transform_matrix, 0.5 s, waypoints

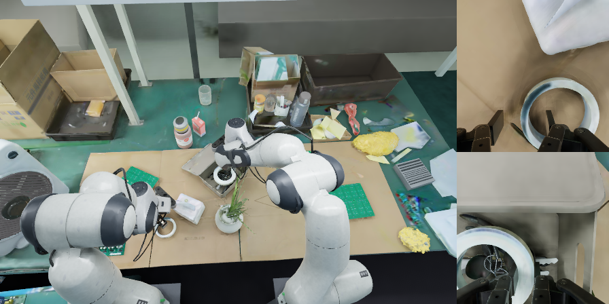R 592 -58 54, -1 4 -100, 71 -70 -4, 22. L 342 291 21, 0 0 -100, -70 -72 0, 55. Camera -84 -9 1210, 56 -3 -83, -5 -100 0
right matrix: 0.701 0.713 -0.014 0.592 0.713 -0.700 0.041 -0.058 0.020 -0.039 -0.999 0.054; gripper: 0.022
left matrix: 0.719 -0.695 0.002 0.342 -0.695 -0.719 -0.002 0.291 0.003 0.000 -1.000 0.021; gripper: 0.055

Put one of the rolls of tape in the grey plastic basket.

right matrix: 0.703 0.712 -0.001 0.593 0.712 -0.703 -0.002 -0.063 -0.002 0.001 -1.000 0.056; gripper: 0.000
left matrix: 0.719 -0.695 0.002 0.342 -0.695 -0.719 -0.002 0.290 0.003 0.000 -1.000 0.021; gripper: 0.056
